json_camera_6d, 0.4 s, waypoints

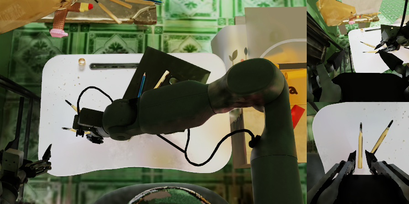R -208 95 1224, -43 17 89, 14 -96 25, 26. L -332 108 1069, 18 -61 77, 98 21 -5, 92. Camera 1220, 0 -25 -97
{"right": {"position": [-0.208, 0.095, 1.224], "rotation": [-0.891, -0.228, -0.393, 0.135, -0.959, 0.249], "gripper": 0.026}, "left": {"position": [-0.332, 0.108, 1.069], "rotation": [0.132, -0.760, -0.637, 0.975, 0.214, -0.053], "gripper": 0.092}}

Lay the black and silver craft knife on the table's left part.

{"right": {"position": [-0.208, 0.090, 1.197], "rotation": [-0.889, -0.228, -0.397, 0.133, -0.959, 0.251], "gripper": 0.027}, "left": {"position": [-0.332, 0.108, 1.069], "rotation": [0.132, -0.760, -0.637, 0.975, 0.214, -0.053], "gripper": 0.092}}
